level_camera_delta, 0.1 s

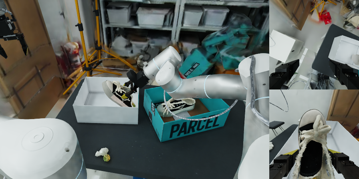R -67 673 806, -74 67 -4, -5 0 100, 74. L -579 405 775, 3 100 1, 96 -3 28, 84. Camera 830, 0 63 78, 100 0 0

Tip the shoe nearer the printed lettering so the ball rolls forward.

R500499501500500500459 L500500500
